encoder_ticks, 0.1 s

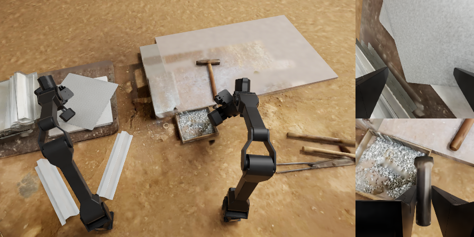R joints -9 100 75 -42 -19 -36, 408 -258 107, 42 26 -87, 52 -86 -1, 15. L joints 24 133 111 -31 -15 69, 521 529 74, 42 47 -77, -50 -59 -63, 86. Camera -119 -40 925, 53 -2 -85, -6 -100 -1
1944,3184,2900,1576,1833,1637,15,2318,3562,3307,1698,1875,2837,86

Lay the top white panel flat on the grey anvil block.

1944,3184,2900,1576,1833,1637,0,2322,3580,3326,1692,1867,2843,86
